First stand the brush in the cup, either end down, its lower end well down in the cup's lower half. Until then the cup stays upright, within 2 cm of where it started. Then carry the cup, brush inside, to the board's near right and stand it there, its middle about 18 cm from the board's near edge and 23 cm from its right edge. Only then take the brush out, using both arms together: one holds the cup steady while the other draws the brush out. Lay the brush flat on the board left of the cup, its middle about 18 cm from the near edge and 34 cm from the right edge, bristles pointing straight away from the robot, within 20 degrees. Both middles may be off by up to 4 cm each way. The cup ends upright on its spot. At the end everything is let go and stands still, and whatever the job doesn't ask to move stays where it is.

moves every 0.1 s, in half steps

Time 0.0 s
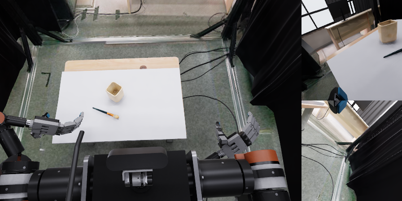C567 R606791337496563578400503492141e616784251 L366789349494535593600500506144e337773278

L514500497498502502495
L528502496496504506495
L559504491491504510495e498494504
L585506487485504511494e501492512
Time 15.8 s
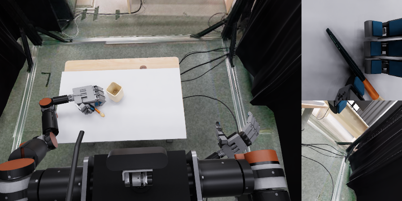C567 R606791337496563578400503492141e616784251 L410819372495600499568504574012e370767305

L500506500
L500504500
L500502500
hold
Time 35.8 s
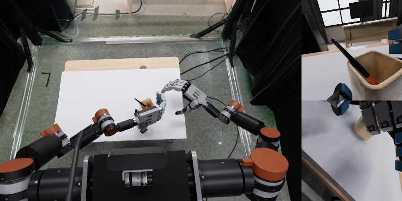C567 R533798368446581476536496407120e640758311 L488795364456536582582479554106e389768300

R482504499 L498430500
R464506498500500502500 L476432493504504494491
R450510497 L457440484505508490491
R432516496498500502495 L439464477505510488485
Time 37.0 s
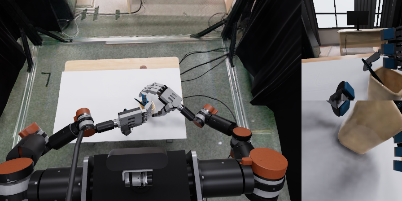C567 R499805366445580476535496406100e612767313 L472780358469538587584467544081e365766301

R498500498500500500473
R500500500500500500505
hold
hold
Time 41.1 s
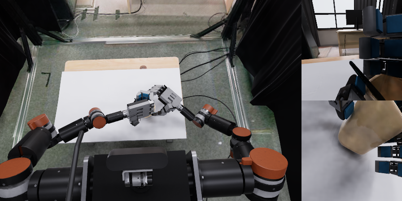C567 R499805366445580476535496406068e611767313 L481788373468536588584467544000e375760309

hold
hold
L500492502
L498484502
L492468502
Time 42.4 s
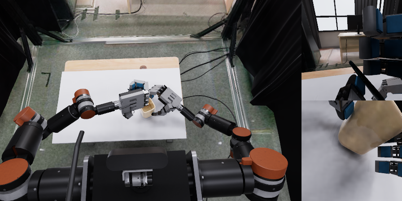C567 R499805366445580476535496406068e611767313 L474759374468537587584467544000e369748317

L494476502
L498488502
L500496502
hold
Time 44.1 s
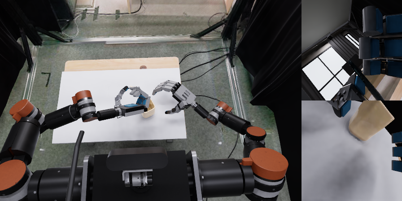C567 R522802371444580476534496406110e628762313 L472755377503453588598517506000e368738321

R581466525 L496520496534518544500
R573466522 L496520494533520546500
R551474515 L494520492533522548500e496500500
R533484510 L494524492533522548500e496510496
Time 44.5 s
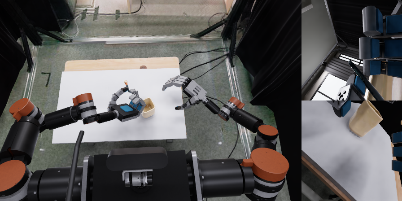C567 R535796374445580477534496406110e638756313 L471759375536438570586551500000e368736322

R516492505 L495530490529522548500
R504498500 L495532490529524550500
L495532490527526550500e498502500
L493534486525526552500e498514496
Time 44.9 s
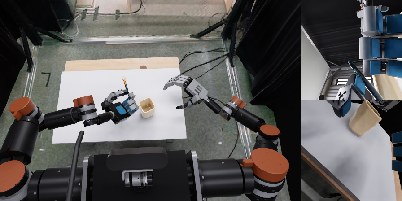C567 R536795375445580477534496406110e640755313 L470766373571447546560580500000e368734322

L491540483521524549500
L493540484521526549500
L493540484519528551500e508496502
L491542481517528553500e512506499
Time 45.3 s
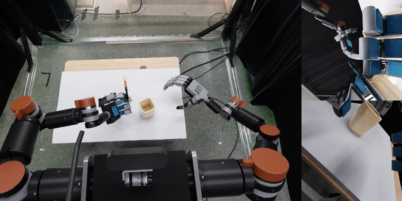C567 R536795375445580477534496406110e640755313 L469775369594475522525597505000e369732323

L491546479513526553500
L491546479511528553500
L489548479509528555500e530498502
L489550477505528556500e538512498
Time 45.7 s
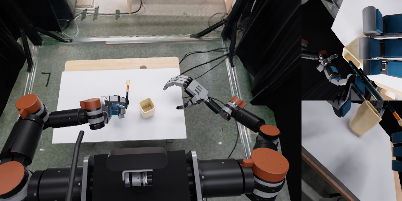C567 R536795375445580477534496406110e640755313 L466786364599516499484598511000e376730324

L490554471497524554500
L488554471495522554500
L488554471487520553500
L486554471481514551500e569518488
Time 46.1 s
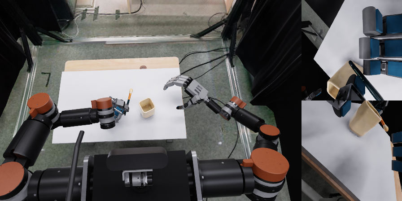C567 R536795375445580477534496406110e640755313 L462799358582554481447584510000e388728324

L485548473478506541500e561534481
L490548469472500530500
L493534480477500521500
L495522486483498513500
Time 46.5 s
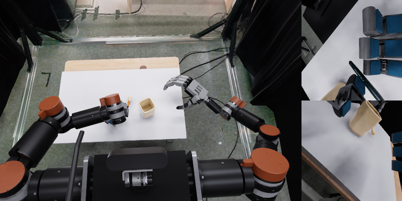C567 R536795375445580477534496406110e640755313 L460807353568566469430571497000e399732321

L494514492490498507500e515528487
L498508494494500504500e507534486
L500506494
hold
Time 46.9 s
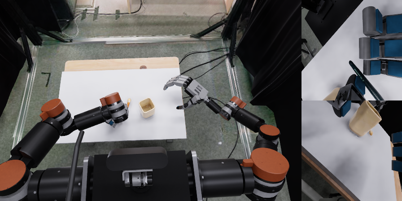C567 R536795375445580477534496406110e640755313 L459809352567567466428569494000e400736319

hold
hold
L500502500500500500518
L500500500500500500518
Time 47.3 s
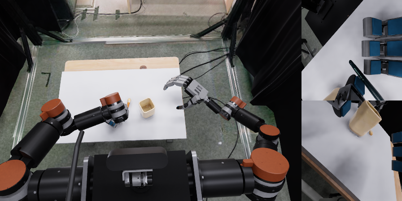C567 R536795375445580477534496406110e640755313 L459809351567567466428569494011e400736319

L500500500500500500511
hold
hold
hold
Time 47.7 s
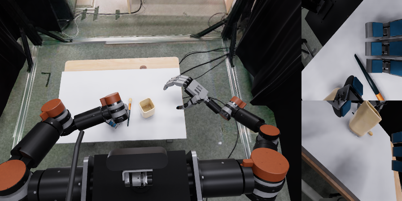C567 R536795375445580477534496406110e640755313 L459809351567567466428569494016e400736319

hold
hold
L498492500500500500506
L498484500500500500506
L492466502500500500517
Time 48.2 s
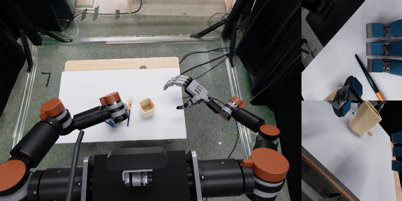C567 R536795375445580477534496406110e640755313 L459806351567567466428569494024e399735320

L484450499500500500515e482500505
L460442498500500500518e459502510
L442442493500498498512
L438444494502498500515
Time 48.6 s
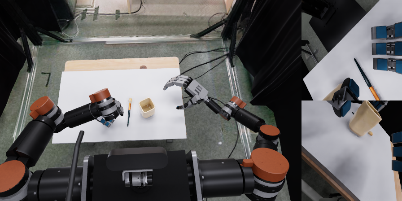C567 R536795375445580477534496406110e640755313 L450794350567567466428569494046e391733323

L442450497500500500511
L460466498500500500508
L476480499e480502501
L490490499e492508498
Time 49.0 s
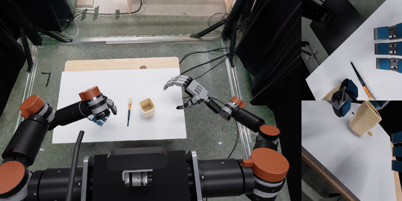C567 R536795375445580477534496406110e640755313 L442788349566567467428569494055e384731324

hold
hold
hold
hold
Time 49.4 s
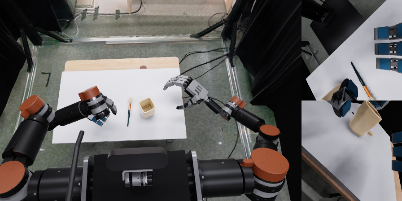C567 R536795375445580477534496406110e640755313 L442788349567567467428569494055e383731324

hold
hold
hold
hold
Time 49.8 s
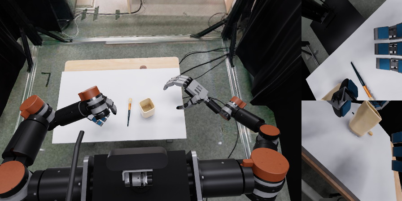C567 R536795375445580477534496406111e640755313 L442788349567567467428569494055e383731324

hold
hold
hold
hold
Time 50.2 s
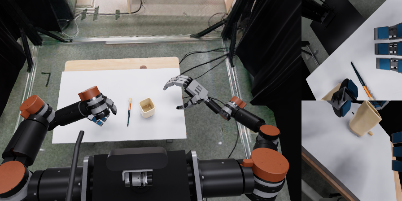C567 R536795375445580477534496406111e640755313 L442788349567567467428569494055e383731324

done
